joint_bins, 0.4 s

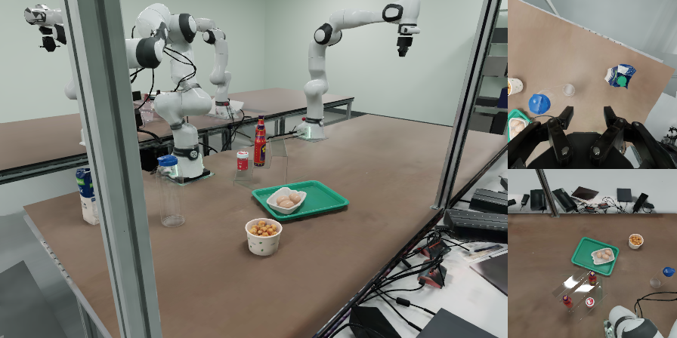R joints -39 -29 -23 -142 -9 116 11, 185 -365 288, 5 1 -100, -92 -40 -5, 64. Camera 1285 -834 614, -66 66 -36, 71 71 1

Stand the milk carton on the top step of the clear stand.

122 164 103 146 139 143 120 255
